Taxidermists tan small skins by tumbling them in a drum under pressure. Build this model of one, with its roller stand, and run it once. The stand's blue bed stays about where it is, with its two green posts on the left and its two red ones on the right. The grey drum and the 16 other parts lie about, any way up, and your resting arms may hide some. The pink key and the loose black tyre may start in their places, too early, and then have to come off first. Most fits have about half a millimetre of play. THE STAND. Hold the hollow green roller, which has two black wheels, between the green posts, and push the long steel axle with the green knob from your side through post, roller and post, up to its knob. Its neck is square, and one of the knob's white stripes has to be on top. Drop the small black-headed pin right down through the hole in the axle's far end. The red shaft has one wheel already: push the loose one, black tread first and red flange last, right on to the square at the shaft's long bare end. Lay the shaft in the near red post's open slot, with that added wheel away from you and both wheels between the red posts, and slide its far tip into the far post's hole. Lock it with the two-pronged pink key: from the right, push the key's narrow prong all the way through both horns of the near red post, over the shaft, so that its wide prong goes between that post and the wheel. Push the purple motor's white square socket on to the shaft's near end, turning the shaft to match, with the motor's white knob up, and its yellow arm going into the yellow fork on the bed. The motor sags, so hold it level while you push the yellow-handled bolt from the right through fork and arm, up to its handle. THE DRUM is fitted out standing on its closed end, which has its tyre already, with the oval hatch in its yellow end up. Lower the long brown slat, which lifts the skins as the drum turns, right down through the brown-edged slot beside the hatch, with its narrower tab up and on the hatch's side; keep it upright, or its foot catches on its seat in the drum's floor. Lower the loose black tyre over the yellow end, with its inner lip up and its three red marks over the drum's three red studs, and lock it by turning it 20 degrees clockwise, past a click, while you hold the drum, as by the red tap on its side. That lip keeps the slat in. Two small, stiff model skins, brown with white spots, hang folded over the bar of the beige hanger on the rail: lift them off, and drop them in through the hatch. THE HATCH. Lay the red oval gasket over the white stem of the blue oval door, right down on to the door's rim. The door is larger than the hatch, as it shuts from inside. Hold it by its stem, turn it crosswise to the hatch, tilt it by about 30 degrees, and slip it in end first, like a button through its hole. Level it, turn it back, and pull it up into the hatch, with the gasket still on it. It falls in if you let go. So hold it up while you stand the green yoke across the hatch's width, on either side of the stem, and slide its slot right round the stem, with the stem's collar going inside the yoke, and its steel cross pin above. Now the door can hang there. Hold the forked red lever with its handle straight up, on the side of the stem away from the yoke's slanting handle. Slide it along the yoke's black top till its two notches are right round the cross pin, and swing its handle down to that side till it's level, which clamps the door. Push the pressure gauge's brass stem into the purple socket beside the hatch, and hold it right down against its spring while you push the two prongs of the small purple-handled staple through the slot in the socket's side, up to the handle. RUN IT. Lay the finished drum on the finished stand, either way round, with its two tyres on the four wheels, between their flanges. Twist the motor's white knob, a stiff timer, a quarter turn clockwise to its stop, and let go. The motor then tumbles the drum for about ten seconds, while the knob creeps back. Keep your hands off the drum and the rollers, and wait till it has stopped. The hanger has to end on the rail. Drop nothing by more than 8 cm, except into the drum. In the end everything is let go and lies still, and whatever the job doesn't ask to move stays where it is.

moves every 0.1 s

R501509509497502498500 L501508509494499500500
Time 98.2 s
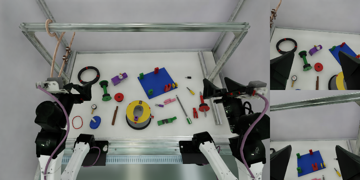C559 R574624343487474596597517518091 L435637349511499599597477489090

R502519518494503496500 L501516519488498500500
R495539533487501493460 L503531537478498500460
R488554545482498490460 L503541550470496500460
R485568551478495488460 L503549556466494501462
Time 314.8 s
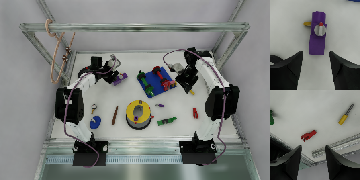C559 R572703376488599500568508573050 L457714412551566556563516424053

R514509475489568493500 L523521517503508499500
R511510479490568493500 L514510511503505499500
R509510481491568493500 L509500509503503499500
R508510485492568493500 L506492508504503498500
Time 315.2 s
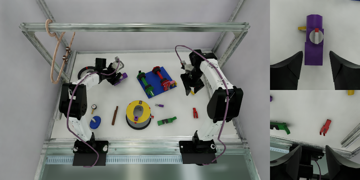C559 R575703370493600499598508518050 L461720414552566554561515422053

R508510489493569493500 L506490507504503498500
R508512493494569493500 L505491506504503498500
R508513496495569493500 L505492506503503499500
R510514499496568493500 L505493505503502499500
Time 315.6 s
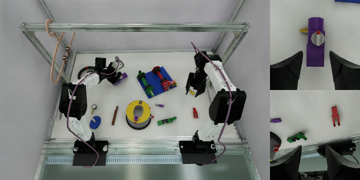C559 R576703368496600499590503456050 L461718415553565555560517422053

R511514502496568492500 L504495503
R514515505497568492500 L503500500
R516516507497569492500 L502502498
R520518509498569492500 L500503498
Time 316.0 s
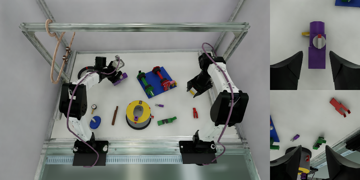C559 R578705370501600499547499412050 L462717416554563555559518421053

R523518510499569492500 L500503498
R526519512499567491500 L499503499
R529520513500566491500 L499503499
R530521516500560492500 L499503499
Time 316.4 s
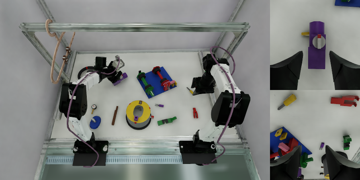C559 R583706375506600500487501401050 L462717416554564555559518421053

R531523517500554493500 L499502499
R527530527499538495500
R523540535498526496500
R518548538496514497500
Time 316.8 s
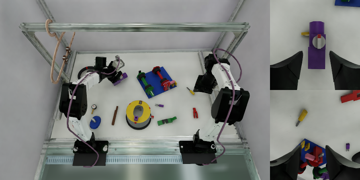C559 R589711383508600499453503412050 L462717416554564555559518421053

R515548537498507497500
R513543519496503498500
R510541503494502498500
R509532495494501498500
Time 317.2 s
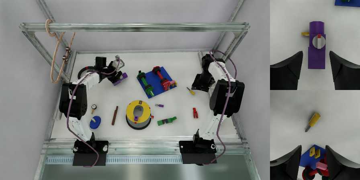C559 R590720391508600500450504414050 L462717416554564555559518421053

R508528491493501498500
R507525489492501498500
R507523489492501498500
R507523488492501498500
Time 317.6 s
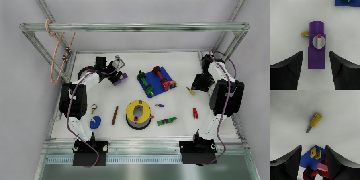C559 R590721391509600501450505414050 L462717416554564555559518421053

R507523488492501498500
R506521489493501499500
R505514492495501499500
R503505497
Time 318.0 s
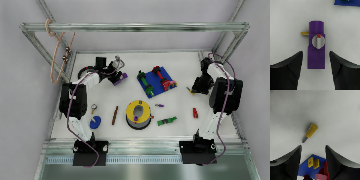C559 R592727388510599494449500414050 L462717415554564555559518421053

hold
hold
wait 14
R500508500 L504507503
R501515500 L507513506500501500500
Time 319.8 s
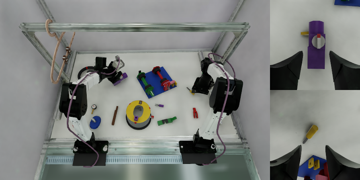C559 R592727388510599494449500414050 L462718416554564555559518421053

R501517500 L507514506
R502519500 L508517507
R503519502 L507512507
R503520501 L507509509
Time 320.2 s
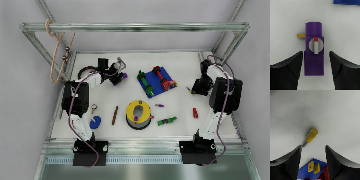C559 R593731388510599495448501414050 L464723417555564553558517420053

R502518501 L506506507
R501517500 L505505508
R501516500 L504505508
R501517499 L504507508
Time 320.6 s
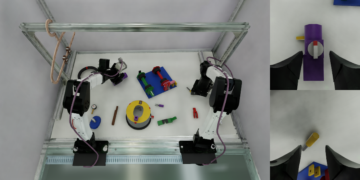C559 R593733388511599495448501414050 L465725418555564553557518420053

R501518499 L504508508
R501515499 L504505507
R501512499 L503501506
R501509499 L503498506
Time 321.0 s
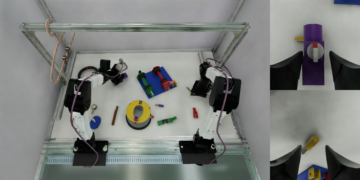C559 R593735388511599495448501415050 L466727418555564553557517420053

R501509499 L502498505
R501509498 L502498505
R501508498 L502498505
R500505498 L502497505
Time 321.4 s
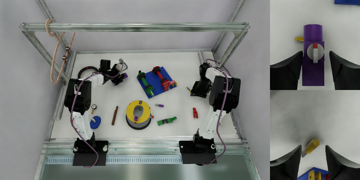C559 R593737388510599494448500415050 L466727418555564553558517420053

L502497504
L501496504
L501496503
L500497503
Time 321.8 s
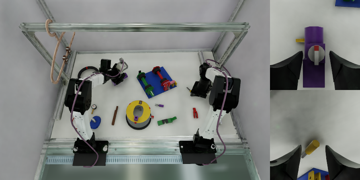C559 R593738388510599494448500414050 L467727419555564554558517421053

hold
hold
hold
hold
R500499500500500501460 L499500499500500500465
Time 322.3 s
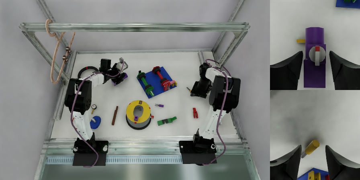C559 R593738388510599494448500414045 L467727420555564554558518421049

R500499500500500501460 L499500500500500500465
R500499500500500501466 L499500499500500500475
R500499500500500500491 L500501499500500500478
R500499500500501500491 L500501499500501500478
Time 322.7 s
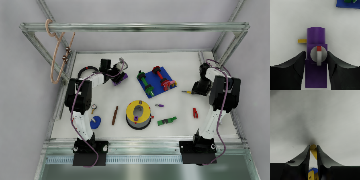C559 R593738388510599494449500414015 L467727420555564555558518421042

R500499500500501500491 L500501499500500500478
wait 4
R500500500500500500522 L500501499500500500514
R500500500500500500522 L500501499500500500513
R500500500500500500519 L499501499500500500512
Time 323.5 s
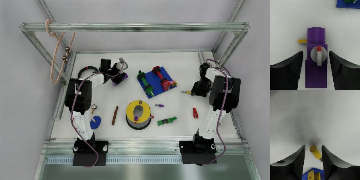C559 R593738388510599494449500414035 L467726420555563555558518421053

hold
L499501498
L500501498
L500501498
R498499501500495501500 L501500498
R496498502500490502500 L501499498
R493498504501484502500 L502498498
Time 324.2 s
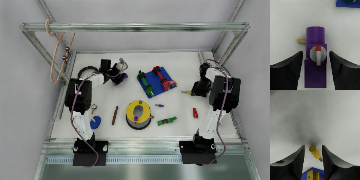C559 R593738387509599494451499413036 L467727419555564554558518421053

R491497505501479503500 L503496498
R492497506502481502500 L503496499
R493496508502481502500 L503495498
R493496510503481502500 L503494498
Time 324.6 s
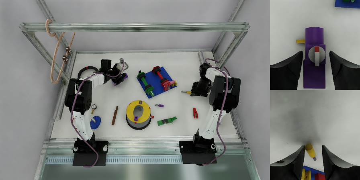C559 R591737387507600495465498406036 L467727419555564554558518420053

R494496511503485502500 L502495499
R495497510503489501500 L502494499
R496498509502493501500 L501494499
R497499509502495500500 L501494500
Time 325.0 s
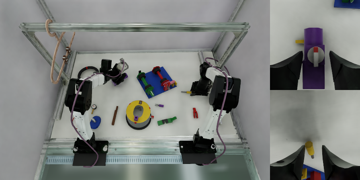C559 R591737387506600496472498404036 L468727419555564554558518420053

R497499509502496500500 L500494500
R498499509502496500500 L500494500
R498498508502497500500 L500494500
R497499506502497500500 L500494500
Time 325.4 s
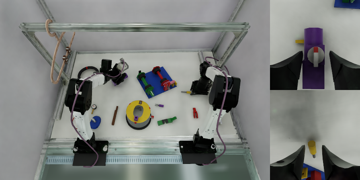C559 R591737389506600497474499403036 L468727419554564554558518421053

R497499504 L500495500
R498500502 L500496500
R500500502 L500497500
hold
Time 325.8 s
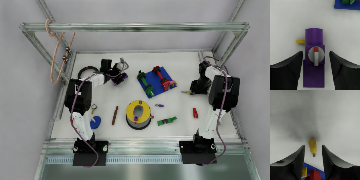C559 R590737389506600498476499403036 L468726419554564555558518421053

hold
hold
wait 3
R499502499499497499500 L501500501
R496503500499493498500 L502500502
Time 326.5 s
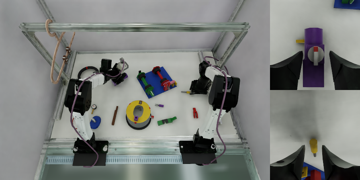C559 R590737390506600498477500403036 L468726419554564554558518421053

R497504500499493498500 L502501502
R497505500500494498500 L503501503
R500504500500497498500 L502501503
R501503500 L501501503
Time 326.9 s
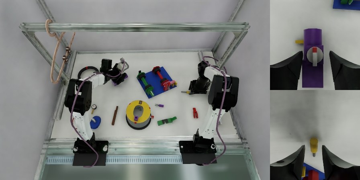C559 R589737390506600499481501402036 L468726418555564554558518421053

R501503498 L501501503
R501503497 L501501503
R501503497 L501501503
R501503497 L501501503
R501503497 L501501503
R501503497 L500501503
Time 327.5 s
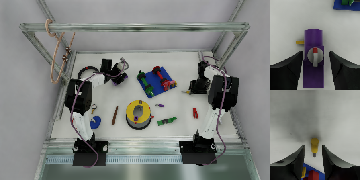C559 R589737390507600500482501402036 L468726419554564555558518421053

R501502497 L500502502
R501502497 L500503501
R500502497 L500504501
R500501498 L500504501
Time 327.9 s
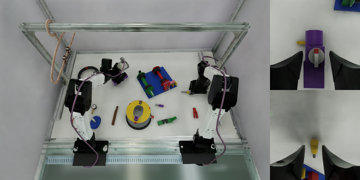C559 R589737390508600499482501402036 L468725419554564555558518421053

R499501498 L500504500
R499501498 L500502500
hold
hold
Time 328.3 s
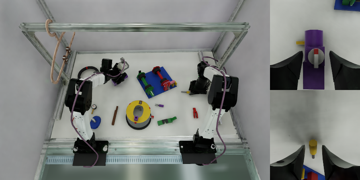C559 R589738390508600498482500402036 L468726419554564555558518421053

hold
hold
hold
R500499501500500500470 L500500500500500500465
R500499501500500500470 L500500500500500500465
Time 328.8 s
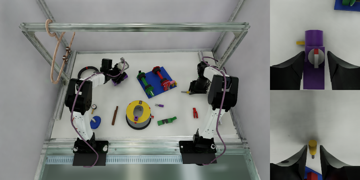C559 R589738389508600498482500402021 L468726419554564555558518421039

R500499500500500500479 L500500500500500500474
R500499500500500500492 L500501499499501500486
R500499500500500500492 L500501499499500500486
R500499501500500500492 L500500499499500500486
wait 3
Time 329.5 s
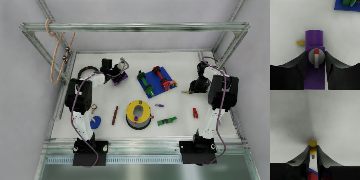C559 R589738390508600498482500402014 L468726420554564555558518421034

hold
R497489495497500501490 L499493495497500500490
R494480489494500501490 L498486491495500501490
R485466489494498502490 L493475480496500501490
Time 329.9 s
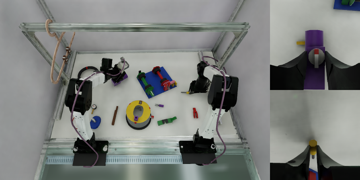C559 R588736388508600495483496401014 L468726419554566553558516420034

R478454492496495502490 L490465470
R466447497499490503490 L490458462499500500490
R457442501501486504490 L493454460501499499490
R459445507503482506490 L511456465499500499490
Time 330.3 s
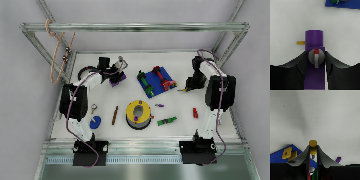C559 R578725389508599493495494400014 L466715410554567552559515420034

R463452511503478507490 L527462469496500499490
R475464517502473509490 L551464473494501499490
R482475522500469509490 L566457477494502498490
R488489526497468509490 L573450480496501497490
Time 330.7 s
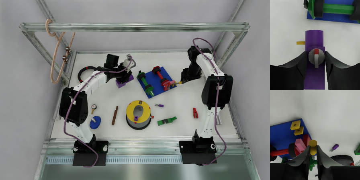C559 R571714398503600500519499402014 L483704403557568546554510417034

R491496525496469508490 L573454481496501497490
R503499522496477507490 L570467476494500498490
R514499521497484505490 L568477472492499499490
R528502524499492504490 L567480467493499499490
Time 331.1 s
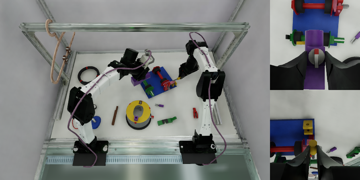C559 R571716408500600498541499409014 L509691396562567540550505413034

R537505528500497503490 L569476465495499497490
R540516530503500502490 L571479464497500495490
R536524531505501502490 L573482465498500494490
R523533520504500502490 L569496473499500494490
